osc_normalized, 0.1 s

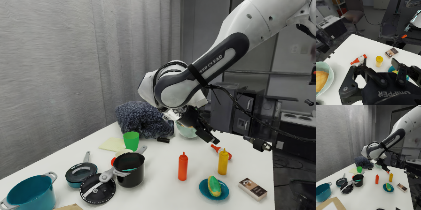R 502 -159 161, -64 -45 -62, -51 85 -10, 82. Camera 368 447 487, 51 -80 -32, -84 -54 -1

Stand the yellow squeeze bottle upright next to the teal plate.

[0.002, 0.001, 0.014, -0.004, 0.005, -0.002, -1.00]
